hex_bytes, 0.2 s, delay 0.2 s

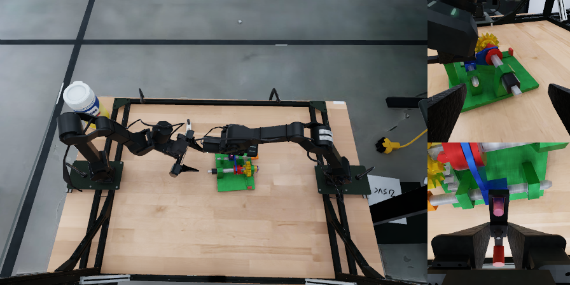R 74 940 395, 4 92 38, -99 0 10, 20. L -57 918 332, 90 34 -28, -30 0 -96, 78. Camera 1021, 0 91 41, 100 0 0

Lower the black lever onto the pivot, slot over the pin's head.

80480080A80080080094F8177CA80D82B7B5837037
